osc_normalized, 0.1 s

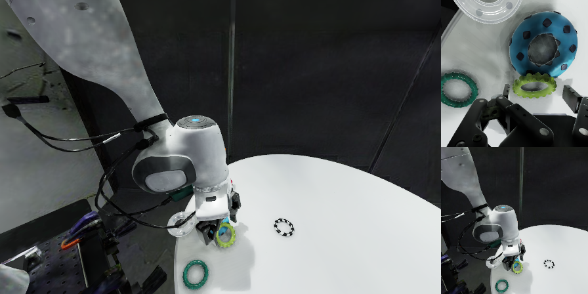R 467 -204 33, 14 -8 -99, 99 7 13, 80. Camera 254 -417 473, 60 64 -48, 72 -69 -1

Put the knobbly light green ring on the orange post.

[-0.001, 0.001, -0.019, 0.000, 0.000, 0.000, -0.81]
